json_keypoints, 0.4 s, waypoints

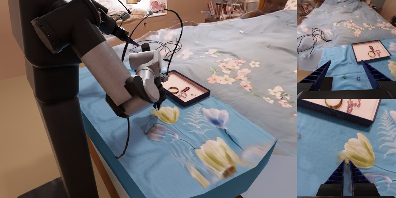R 350 -141 34, 32 9 -94, 31 -95 1, 17. L 448 216 230, 81 -12 -57, -14 -99 1, 103. Camera -190 -859 695, 47 68 -56, 83 -56 0
{"right": {"points": [312.2, -152.3, 147.0, 344.1, -123.2, 33.5, 355.9, -158.7, 33.9]}, "left": {"points": [349.8, 230.7, 297.7, 438.6, 155.0, 230.0, 456.5, 277.1, 229.3]}}

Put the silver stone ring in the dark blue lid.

{"right": {"points": [408.0, -143.8, 182.7, 453.0, -127.0, 72.2, 456.3, -149.0, 72.4]}}
